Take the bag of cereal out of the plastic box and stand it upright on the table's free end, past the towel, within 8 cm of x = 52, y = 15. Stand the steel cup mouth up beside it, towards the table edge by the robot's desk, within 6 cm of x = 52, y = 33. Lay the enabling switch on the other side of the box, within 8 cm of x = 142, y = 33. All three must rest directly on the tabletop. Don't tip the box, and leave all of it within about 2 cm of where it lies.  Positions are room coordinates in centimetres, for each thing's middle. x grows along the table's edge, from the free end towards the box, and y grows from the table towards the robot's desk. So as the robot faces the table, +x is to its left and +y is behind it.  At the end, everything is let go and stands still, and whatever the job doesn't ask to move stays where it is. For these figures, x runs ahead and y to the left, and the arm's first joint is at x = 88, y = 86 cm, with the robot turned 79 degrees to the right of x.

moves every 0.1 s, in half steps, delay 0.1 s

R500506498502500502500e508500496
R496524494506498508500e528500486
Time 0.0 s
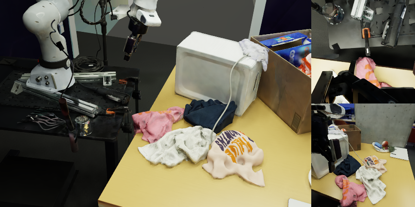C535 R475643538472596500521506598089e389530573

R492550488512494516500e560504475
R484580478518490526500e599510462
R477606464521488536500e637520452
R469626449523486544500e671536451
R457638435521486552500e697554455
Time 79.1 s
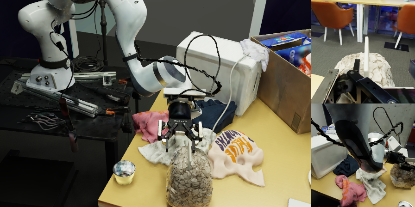C535 R520666427496527404400500504078e446569535

R491464570504506500500
R481452578506510500500
R471440562502512500500
R457424563506520498500
R445420567512528498500
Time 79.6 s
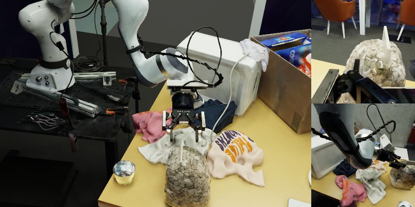C535 R524667440497534406400503504078e446565540

R443426559512528500500
R441424563516530500500
R437428569518534500500
R439436555514530502500
R439436559518530502500
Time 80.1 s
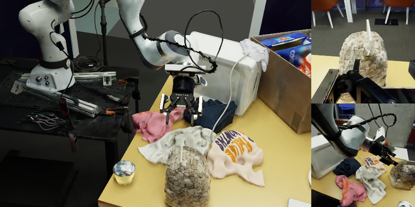C535 R520661453485547413402507520078e441557545

R435436565520532502500
R439442553518528504500
R437442559518530502500
R433444565520534500500
R437452553516530502500
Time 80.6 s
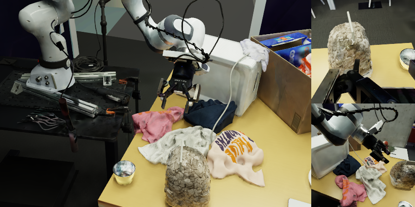C535 R516656466474559424407507537078e437551548

R435454559516532500500
R431456567518536500500
R435462553514530502500
R433462561514534500500
R431466569514538498500
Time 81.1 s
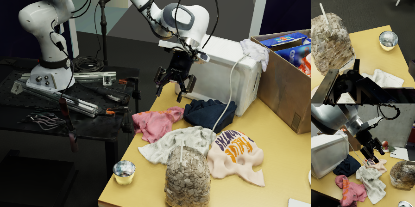C535 R510653479465570437416506554078e434548551

R435470555510534498500
R433472561508538498500
R429476569508544496500
R435476557506536498500
R433478563504540498500
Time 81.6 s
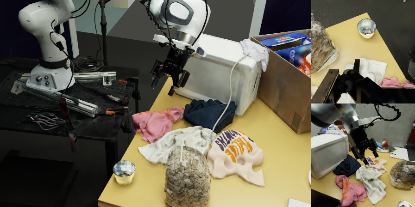C535 R505654491457577452429504570078e432545553

R429482569504544498500
R435480555504536500500
R433484559504540500500
R429486567504544498500
R437484553502536500500
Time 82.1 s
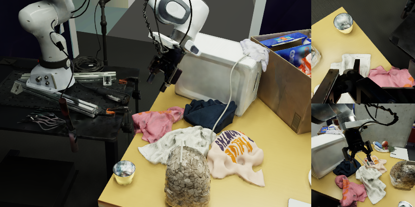C535 R500655501453580464443504582078e430544555

R433486559500540500500
R429490567500544500500
R437486555500536500500
R433486559502538500500
R431490567502544498500
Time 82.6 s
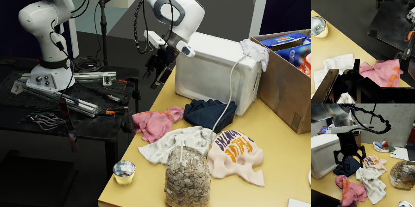C535 R493659513449583478467504594078e427542556

R441486553502536500500
R439490557502538498500
R439494565502542496500
R447492553500534496500
R443496557500536496500
